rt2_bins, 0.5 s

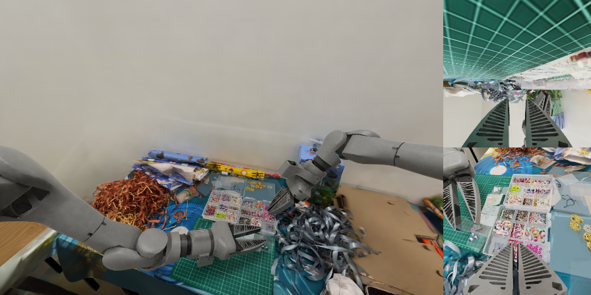R 490 -171 47, -10 55 -83, 99 -3 -14, 7. L 382 -104 58, 28 -91 -29, 95 30 0, 33. Base. Camera 45 24 622, 84 -1 -54, -1 -100 0

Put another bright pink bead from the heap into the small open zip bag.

0 145 122 128 118 125 122 240 128 128 128 128 128 128 192 128 128 128
